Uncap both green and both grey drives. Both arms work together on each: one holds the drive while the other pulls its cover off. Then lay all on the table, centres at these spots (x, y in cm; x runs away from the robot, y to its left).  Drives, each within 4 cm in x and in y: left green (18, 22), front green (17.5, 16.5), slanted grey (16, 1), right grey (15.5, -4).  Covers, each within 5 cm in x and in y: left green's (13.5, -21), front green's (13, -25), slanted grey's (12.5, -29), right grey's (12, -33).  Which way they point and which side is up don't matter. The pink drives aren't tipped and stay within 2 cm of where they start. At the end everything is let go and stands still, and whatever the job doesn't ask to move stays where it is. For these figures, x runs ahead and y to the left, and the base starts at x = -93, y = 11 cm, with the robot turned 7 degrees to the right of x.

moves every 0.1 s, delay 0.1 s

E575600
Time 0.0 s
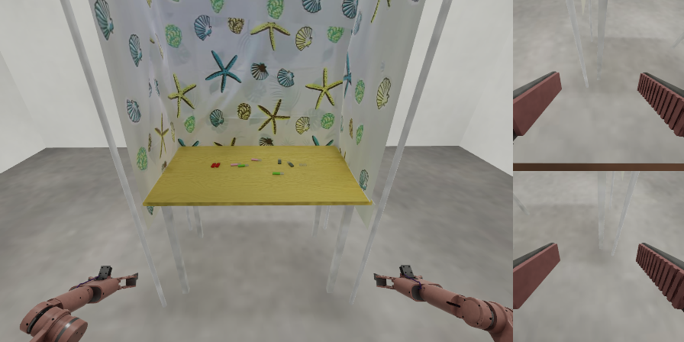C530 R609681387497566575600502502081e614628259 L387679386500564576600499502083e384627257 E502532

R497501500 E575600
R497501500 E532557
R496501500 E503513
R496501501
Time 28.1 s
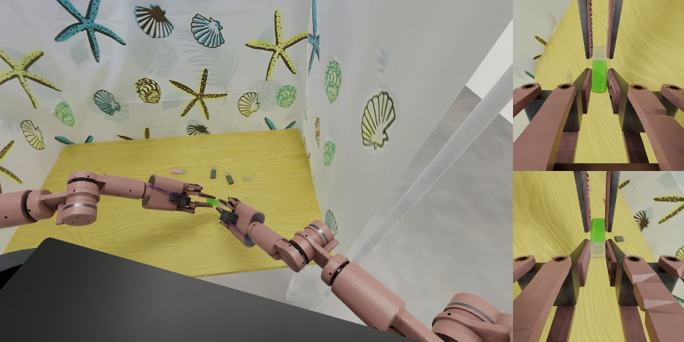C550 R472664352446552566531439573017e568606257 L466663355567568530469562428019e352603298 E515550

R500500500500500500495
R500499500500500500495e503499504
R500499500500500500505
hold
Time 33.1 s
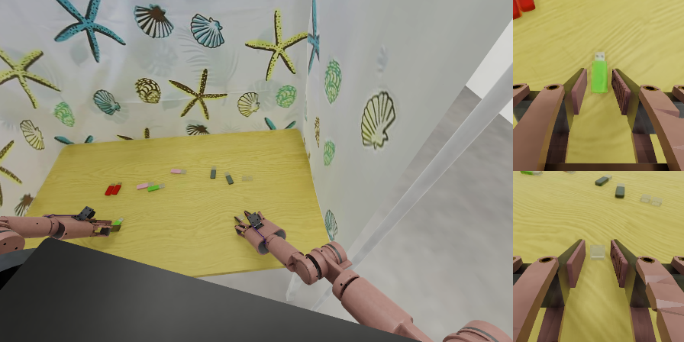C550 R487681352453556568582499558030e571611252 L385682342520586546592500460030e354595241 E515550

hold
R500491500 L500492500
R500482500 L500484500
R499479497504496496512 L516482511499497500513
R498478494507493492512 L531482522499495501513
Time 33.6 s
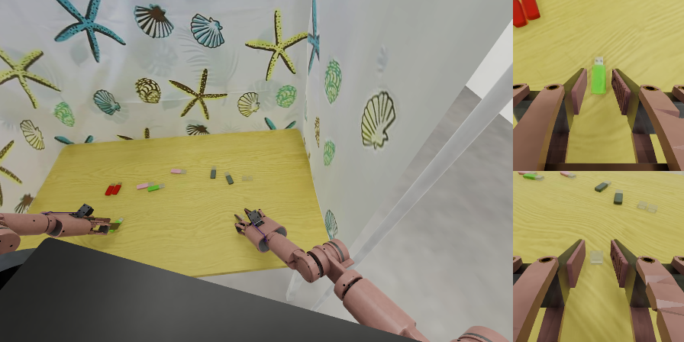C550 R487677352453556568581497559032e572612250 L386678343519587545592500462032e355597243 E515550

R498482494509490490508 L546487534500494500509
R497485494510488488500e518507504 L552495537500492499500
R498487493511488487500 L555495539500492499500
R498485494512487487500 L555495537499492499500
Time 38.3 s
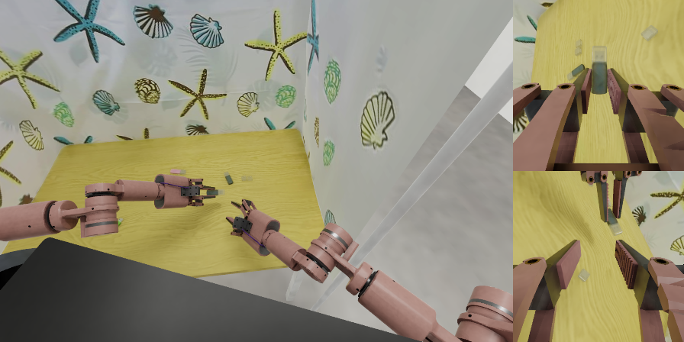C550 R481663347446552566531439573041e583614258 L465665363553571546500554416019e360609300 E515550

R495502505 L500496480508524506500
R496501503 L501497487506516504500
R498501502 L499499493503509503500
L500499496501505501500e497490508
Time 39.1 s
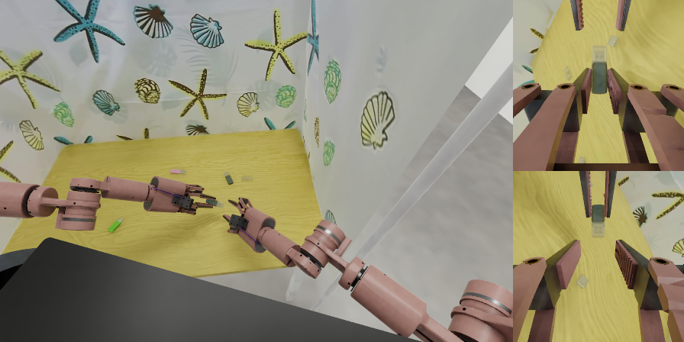C550 R479664349446552566531439573041e579611259 L466663354561572534469561427019e351596309 E515550

R495500503
R490500505
R486499506
R484499507
R488498506
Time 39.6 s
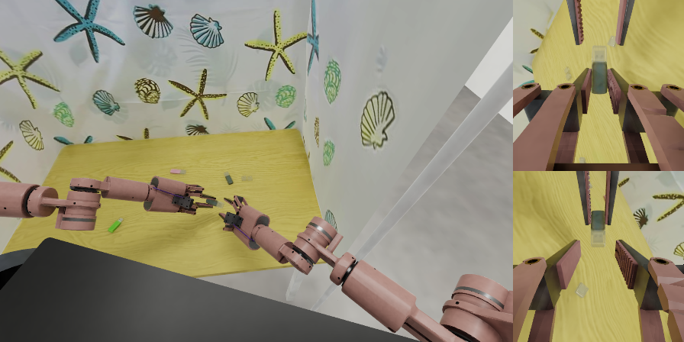C550 R475664351446552567531438573041e575608261 L466663354561571534469561427019e351596309 E515550

R492498503
R497499502500501500471
R499500500500500500471
R499500499500500500480
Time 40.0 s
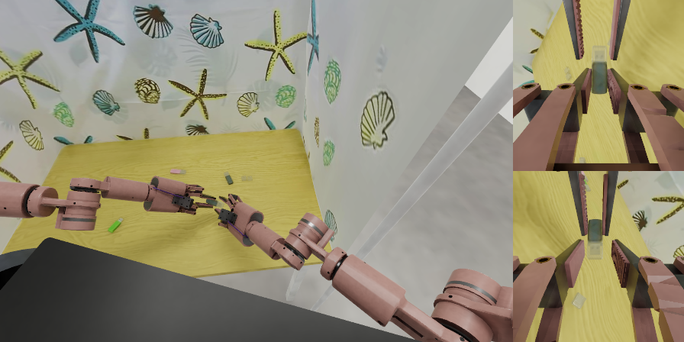C550 R472663352447552567531438572025e571605262 L466663355561571534469561427019e351596309 E515550

R500500501500500500495
R500500500500500500495e502498504
R500500500500500500495
R500499500500500500505
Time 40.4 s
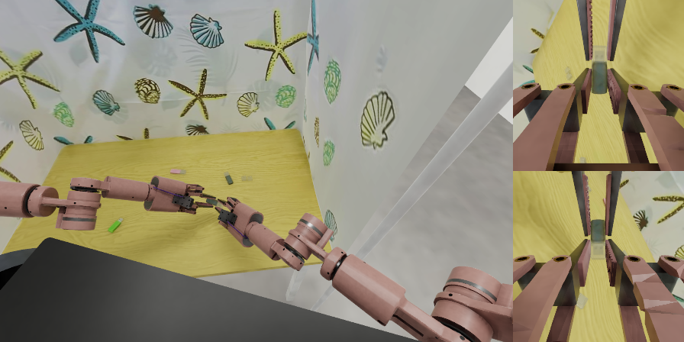C550 R472663352446552567531439572017e571605263 L466663355561571534469561427019e351596310 E515550

hold
hold
hold
R504500498 L496500502
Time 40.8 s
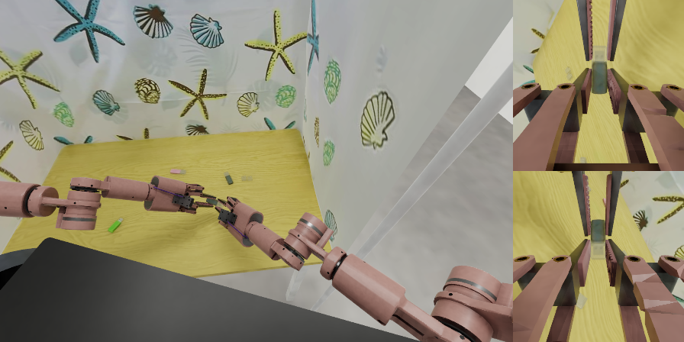C550 R472663352447552567531439572017e571605263 L466663355561571534469562428019e351596310 E515550

R509499496 L491500504
R512500496 L488500505
R514502495 L485501505
R514504497496505504500 L483503501496491499500
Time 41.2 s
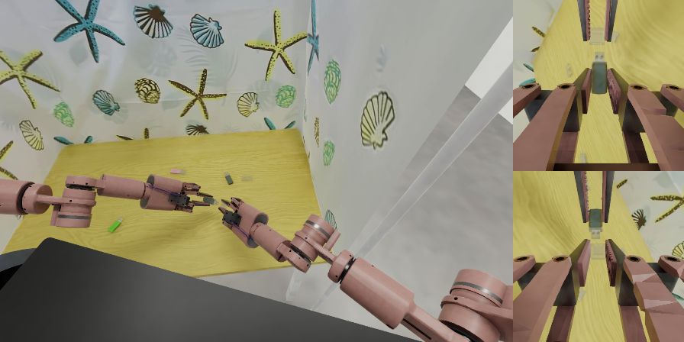C550 R475663351446551567531438572017e575608261 L463663356562571534469562428019e349594308 E515550

R515506500492510507500 L480505498492483498500
R516507502490513509500 L475507493487476497500
R517508502489514511500 L468508492483471496500e496513464
R518509501489514511500 L466509491483469496500e498511464
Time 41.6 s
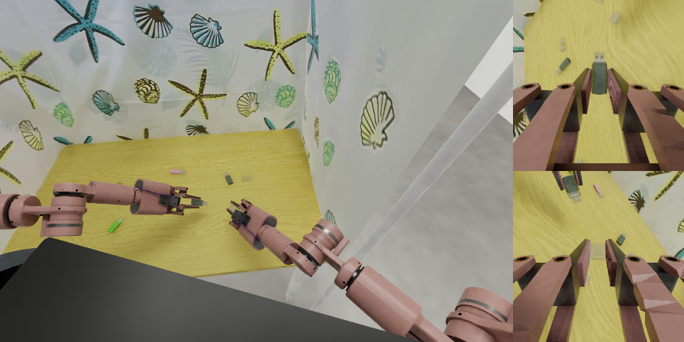C550 R482665351451554568549452573017e576611257 L452666355553575540494550414019e347597298 E515550

R517508502489514510500 L465510491483469496500
R516508502489514510500 L466509491483469495500
R516508501490515510500e499501495 L466509492483469496500
R516509501489515510500e499501497 L468509492483469496500
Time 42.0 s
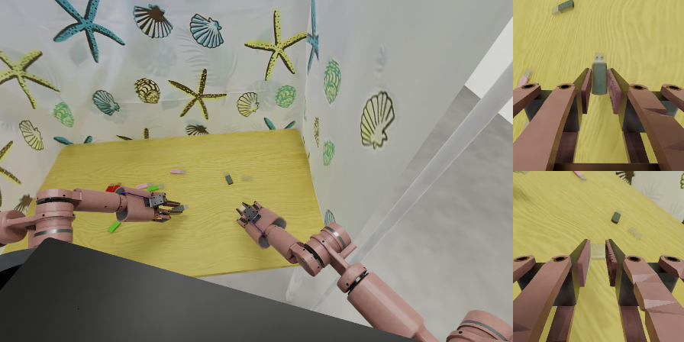C550 R489670352457559569570473566017e574612252 L437670351539582541540526412019e347602284 E515550

R514507502490513510500 L469508492484469496500
R512507502490514511500 L476508494486473497500
R511509500489514511500 L483508496487477497500
R509515500494508506500 L487513498493487498500
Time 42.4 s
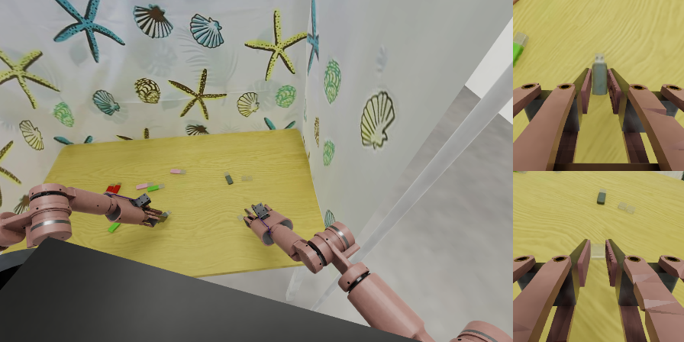C550 R495673353463563568585494552017e573612250 L425674347527590535575503434019e351606277 E515550

R510522501e511503509 L489519499499497499500
R507519500e512502510 L492518498
R503510502 L496512499
R499504500500500500514 L499505499500500500514
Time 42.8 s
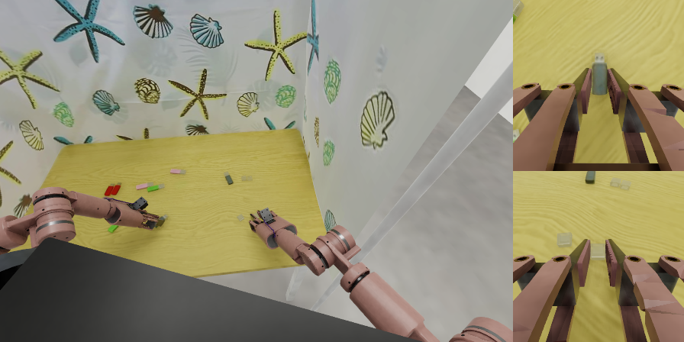C550 R499681353464565567588499548018e574613252 L421681347526590534579500439019e351606274 E515550

R500502500499500500514 L500501499500500500513
R500500500499500500511 L500500500500500500509
hold
hold
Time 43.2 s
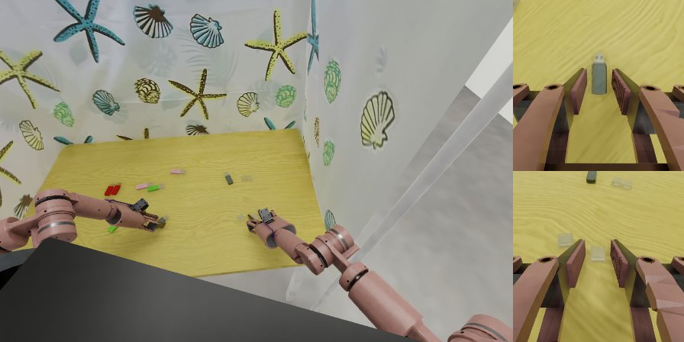C550 R498681353464565567588499548030e574612252 L421682346526590534579499439030e351606274 E515550

hold
R500492500 L501491501
R500484500 L501482501
R496480498504496498512 L518481514501490500514
R493480495507492495512 L535484527502480500514
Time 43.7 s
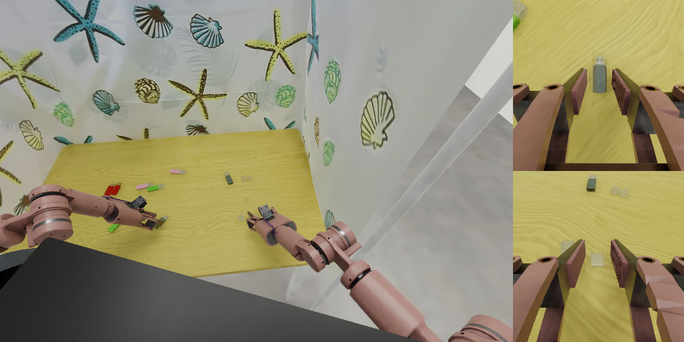C550 R498677354463564567587498549032e575613252 L421678347524591535582500442033e354608276 E515550

R492484493508489492508 L552488535503476498509
R491487493510487490500e515503507 L557493539503474498500
R490488493510487490500e516503509 L558494540503474499500
R490488493511486490500 L558495540503473499500
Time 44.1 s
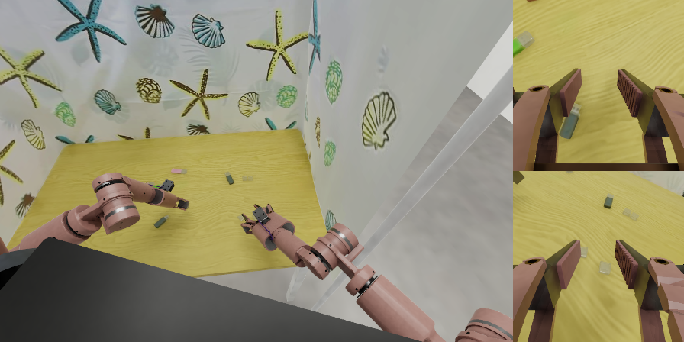C550 R494671350459560569576481562041e580615252 L440675362509590544597502476043e386623287 E515550

R490488493511486490500 L557495540503473499500
R490489493510487490500 L556494539503474499500
R489488493510487490500 L554494538503474499500
R490488492511487490500 L553495538502474499500
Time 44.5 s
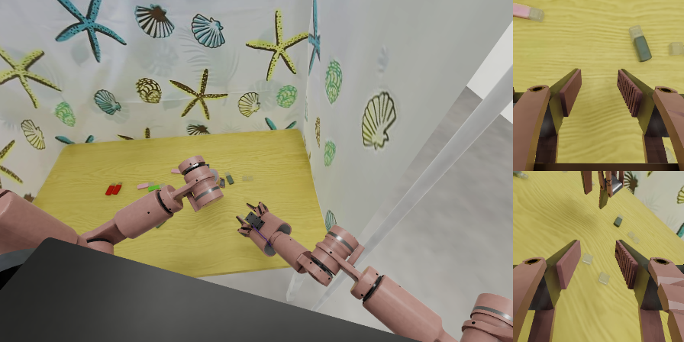C550 R490666347454555569558460571041e585615256 L462674379490588547598501518043e422621301 E515550

R490488493511486490500 L540502531502481499500
R490489493510486490500 L527508524502488500500
R493490495508490493500 L511511514500495500500
R494493496506493495500 L502508507
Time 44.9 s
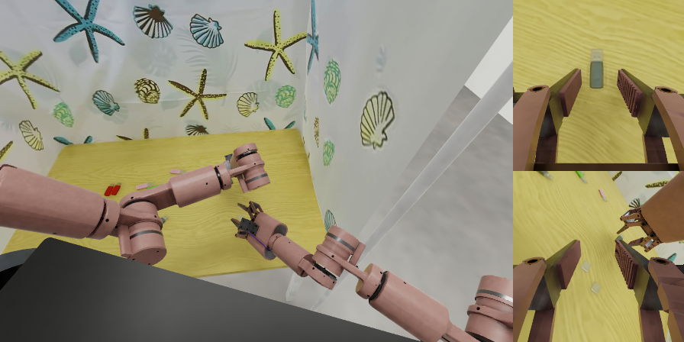C550 R486661344447551568537442573041e589614261 L476677391479587545591500542043e443606312 E515550

R497497498503496497500 L498507502
L499502501e497498505
Le498498505
hold
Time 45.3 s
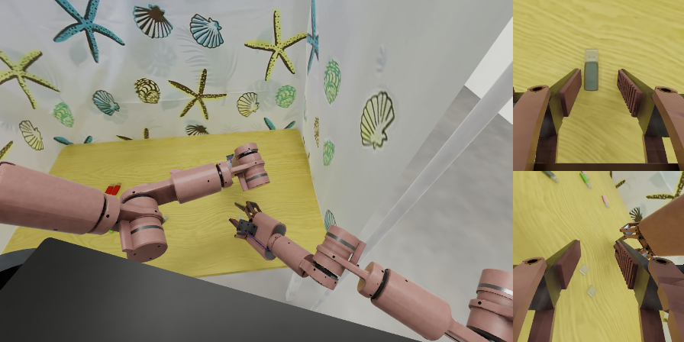C550 R484659343446551567531438572041e591614262 L476679392480587545591500542043e443605314 E515550

hold
hold
L495502499501499500500
L489504499
L492507499
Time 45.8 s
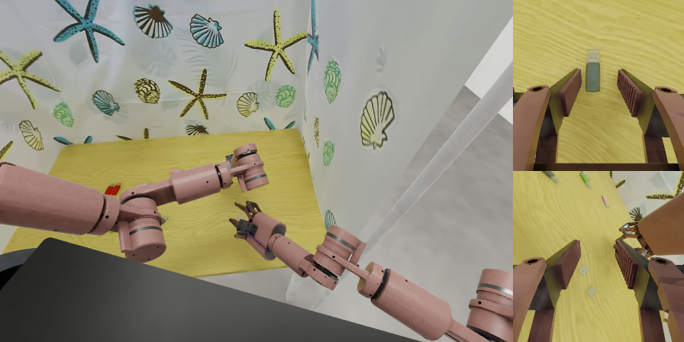C550 R484659343446551567531438572041e591614262 L475680392479587545590499543043e442606314 E515550

L498508500
L500505500500500501470
L499501500500500501470
L500500500500500500479e496500504
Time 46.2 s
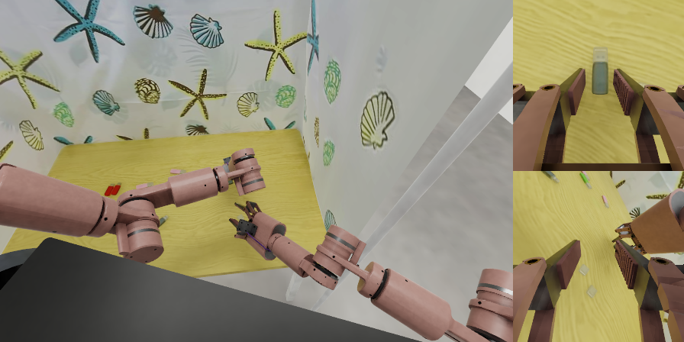C550 R484659343446551567531438572041e591614262 L474682392479586545590500543026e441607314 E515550

L500500500500500500495e495500504
L499499500500500500495
L500499500500500500495
L500500500500500500505
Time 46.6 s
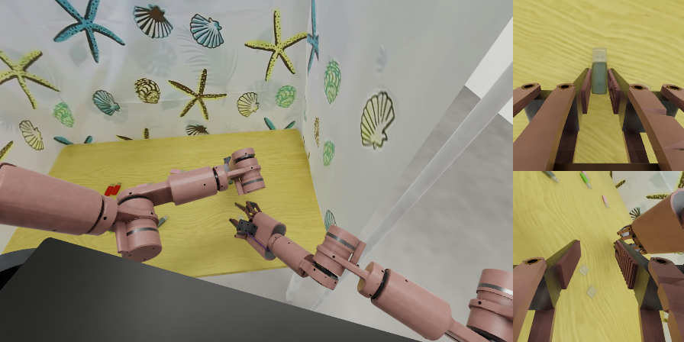C550 R484659343446551567531438572041e591614262 L474682392479587545590500543019e440607315 E515550

hold
L500492500
L500484499
L499481495503509502500
L497480490505518504500
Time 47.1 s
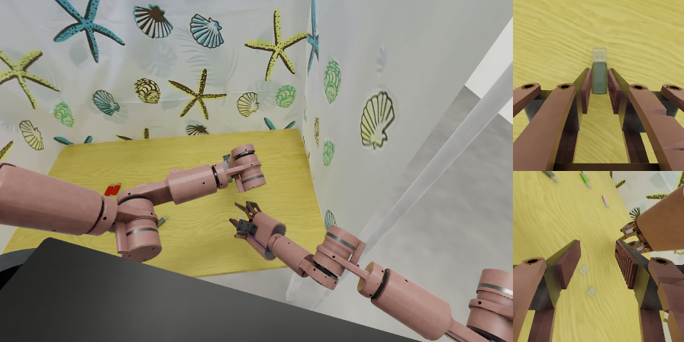C550 R484659343446551567531438572041e591614262 L474677391479586547591500540019e438608314 E515550

L494489484506525506500
L495495483507530508500
L494498481508531509500
L494497480508532508500
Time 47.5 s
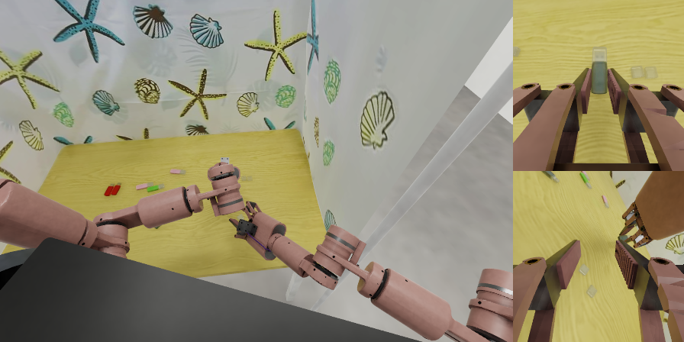C550 R484659343446551567531438572041e591614262 L472672386492579561600508502019e423619307 E515550

L493497479508532509500
L493497480508531509500
L493498480508532508500
L493497481508532509500e440493495
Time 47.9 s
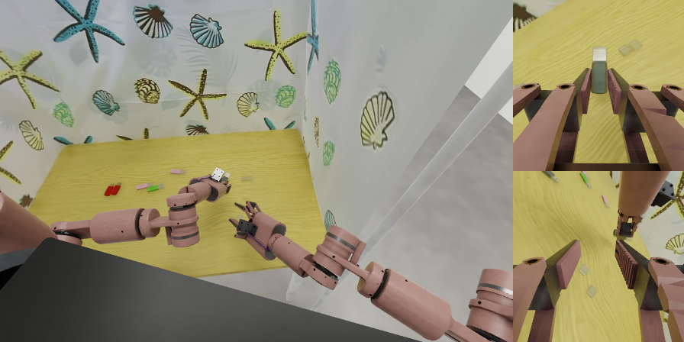C550 R484659343446551567531438572041e591614262 L471669378515571569588523458019e398622304 E515550

L492497480508531509500e445489494
L492497480507531508500
R499500501 L492498480508531509500
R497501502 L492497480508531509500e452470508
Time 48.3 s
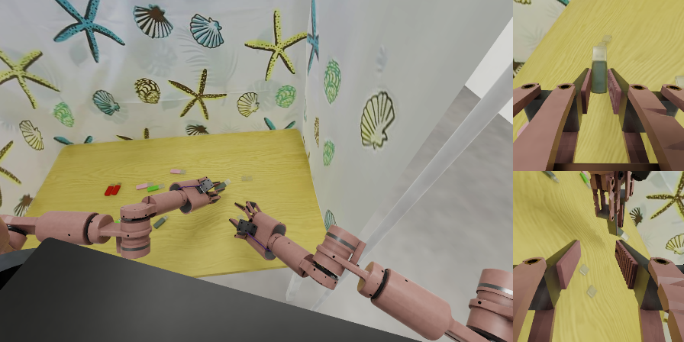C550 R484660343446551567531438572041e590613262 L470667371539565565555540427019e373615305 E515550

R494504506 L492497480508532509500e457466509
R491505509 L492497481508531509500
R491505508 L491497481508531509500
R492504508 L492496482508531509500
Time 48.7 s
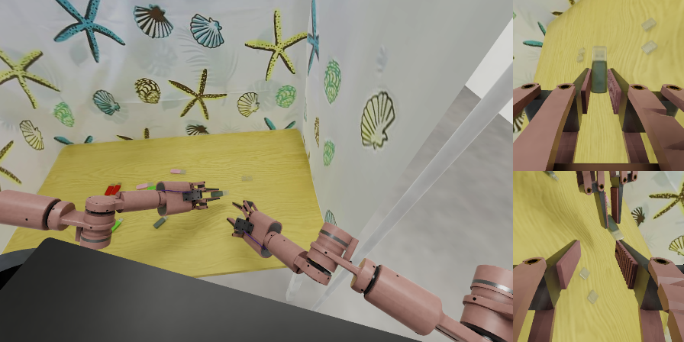C550 R482662346446551567531438572041e587612264 L468665362559565549509555417019e356599312 E515550

R493503507 L492497485507526508500e486462520
R494502505499501500500 L494497488506521506500e492471514
R496501503 L496499491503514504500
R497500502 L497499496502509503500
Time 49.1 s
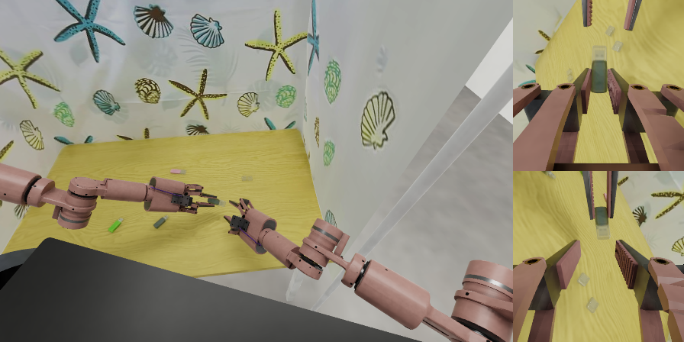C550 R479663348446552567531439573041e583610265 L466663355567567532474562425019e349584320 E515550

L499499497501504501500
Le499501498
hold
hold
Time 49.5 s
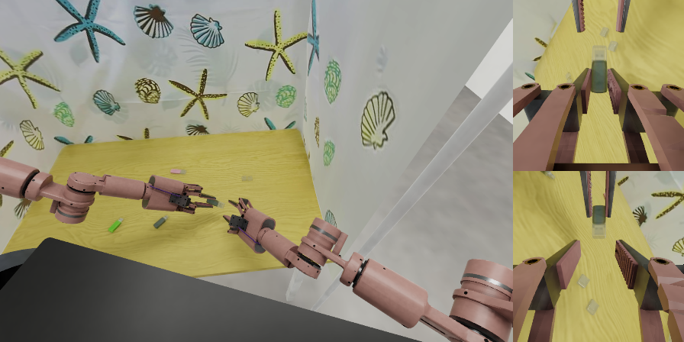C550 R479664348447552567531439573041e582609265 L466663355568568529469562428019e349581322 E515550

hold
hold
R492500504
R484500508501500499500
R484498508
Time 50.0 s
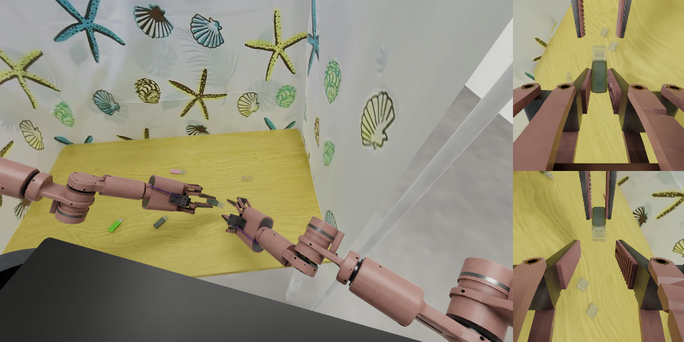C550 R477664350447552567531438572041e580608265 L466663354568568529469562428019e349581322 E515550

R487499506
R493499503500500500471
R497499500500499500471
R500500500500499500480
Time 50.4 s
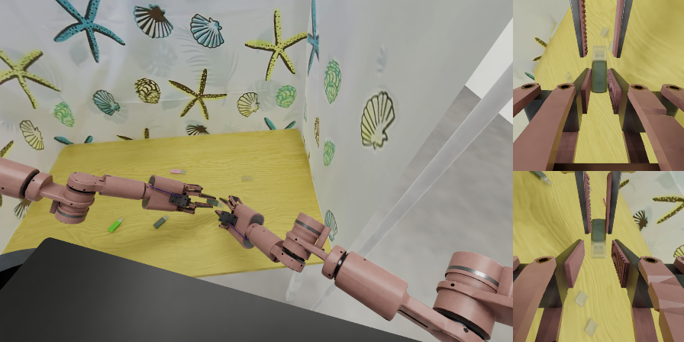C550 R472663352447552567531438572025e574604266 L466663355568568529469562428019e349581322 E515550

R501499501500500500495
R500499501500500500495
R500500500500500500495
R500500500500500500505
hold
R504499498 L495500502
R509499496 L491500505
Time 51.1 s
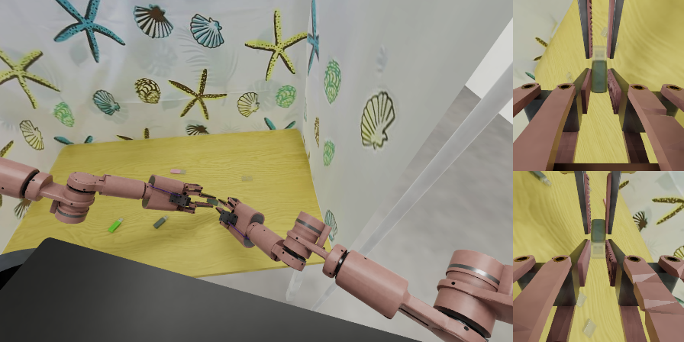C550 R472663352446551567530438572017e575604267 L466663355568567529469562428019e349581322 E515550

R512501496 L488500505
R513502495 L486502505
R515503497497505503500 L487503501496493500500
R518505500494510506500 L487504498492486499500
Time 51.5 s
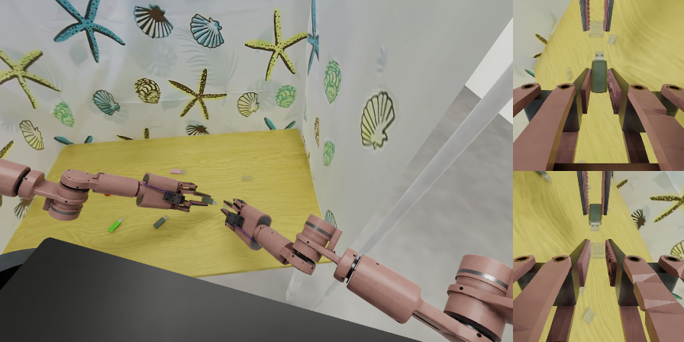C550 R477663350447551567532439572017e580608265 L461663356567568530471561427019e346579319 E515550

R520506502492513509500 L485506493487478498500
R522507503491514510500 L481509491483472497500
R523509503491514510500 L481510488482471496500
R522508502491514510500 L480509489482471497500
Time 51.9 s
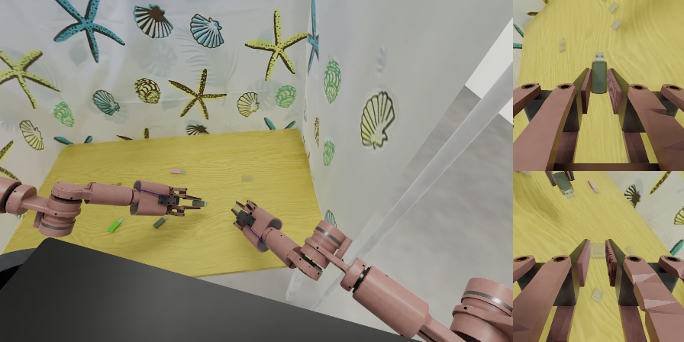C550 R486665351453553571553453571018e581612259 L453667354558572538502545411019e344584312 E515550

R522508502491515509500 L481509489482470497500
R522508503491515509500 L481509489482470497500e503523475
R521507502491514510500 L483509490482471496500
R523507503491514510500 L486508492483472496500
